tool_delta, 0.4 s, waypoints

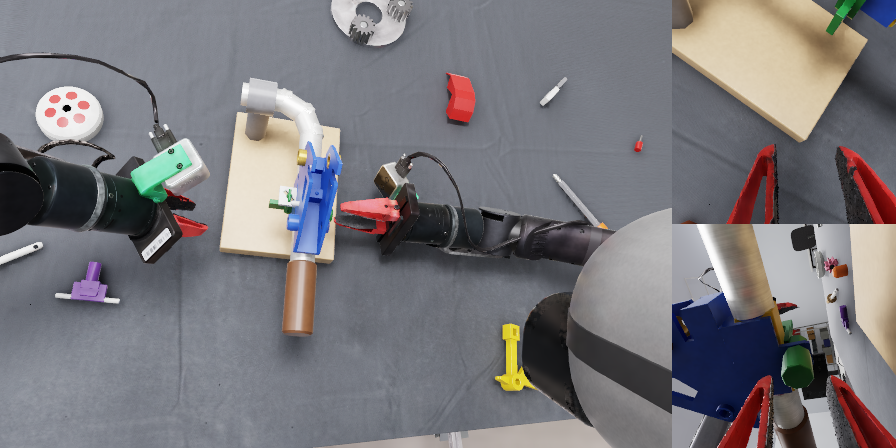R 164 610 231, -100 -7 -1, -6 97 -23, 26. L -35 590 207, 64 75 19, 49 -20 -84, 30. Camera 700, 22 92 33, 97 -24 0

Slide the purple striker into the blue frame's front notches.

R500500500500500500499 L454491470526477461502
